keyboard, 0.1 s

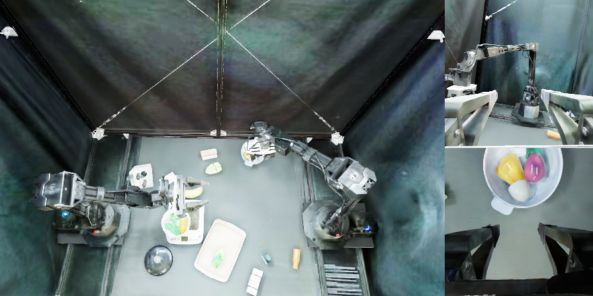R 187 1096 476, -7 100 0, 99 7 14, 47. L -32 936 276, 96 -25 9, 6 -14 -99, 60. Camera 1217, 2 90 43, 100 -3 0

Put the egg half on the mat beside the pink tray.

R> f2 w5 x1
